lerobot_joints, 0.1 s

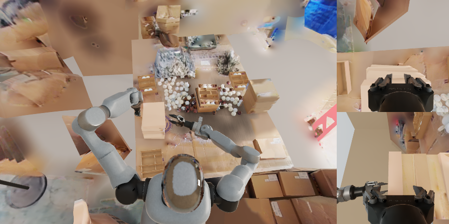R joints -15 56 -56 73 139 -26 -28, 558 71 205, 32 95 -1, 0 -1 -100, 87. L joints 117 54 -52 -88 121 -25 -44, 555 296 240, 16 2 -99, 98 13 16, 33. Camera -108 40 1422, 51 3 -86, 7 -100 0
{"right_j1.pos": -14.8, "right_j2.pos": 55.5, "right_j3.pos": -55.6, "right_j4.pos": 73.1, "right_j5.pos": 138.8, "right_j6.pos": -26.1, "right_j7.pos": -28.2, "right_grip.pos": 86, "left_j1.pos": 116.6, "left_j2.pos": 54.4, "left_j3.pos": -51.8, "left_j4.pos": -88.2, "left_j5.pos": 121.3, "left_j6.pos": -25.2, "left_j7.pos": -44.1, "left_grip.pos": 32}

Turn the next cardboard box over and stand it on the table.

{"right_j1.pos": -14.8, "right_j2.pos": 56.8, "right_j3.pos": -55.6, "right_j4.pos": 73.1, "right_j5.pos": 139.3, "right_j6.pos": -25.7, "right_j7.pos": -27.6, "right_grip.pos": 87, "left_j1.pos": 118.0, "left_j2.pos": 54.7, "left_j3.pos": -52.4, "left_j4.pos": -88.4, "left_j5.pos": 120.6, "left_j6.pos": -26.1, "left_j7.pos": -42.5, "left_grip.pos": 33}
